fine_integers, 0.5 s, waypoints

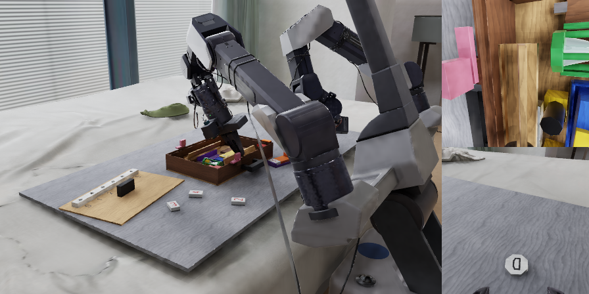R 185 -247 62, 34 -72 -61, -90 -43 0, 42. L 304 43 64, -40 -24 -89, 91 -4 -40, 3. Camera -256 941 436, 54 -78 -32, -82 -57 0
18534,-24740,6235,20810,-13079,10272,4207,30420,4288,6422,-20713,-20833,7010,339

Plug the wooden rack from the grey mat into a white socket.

18537,-24728,6242,20854,-13060,10303,4154,30474,4451,5461,-20845,-20821,6902,0
